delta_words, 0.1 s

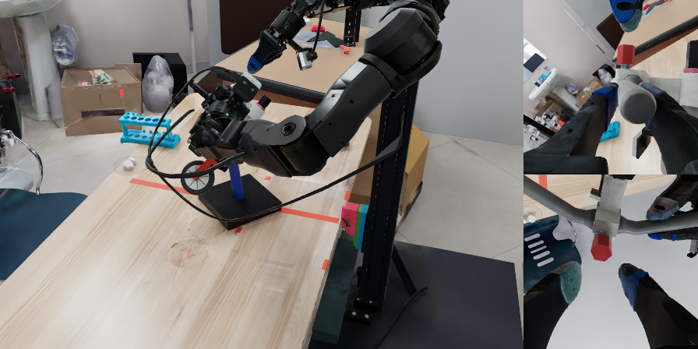R -23 471 1140, -64 65 -41, 5 -49 -87, 30. L -60 492 1059, 17 2 99, 75 64 -14, 15. Camera 776, 0 55 84, 100 0 0

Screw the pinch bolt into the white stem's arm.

R left 1 down 1 near 1 tipaway 6 ccw 5 tipleft 3 open 1 L right 0 tipaway 0 close 15
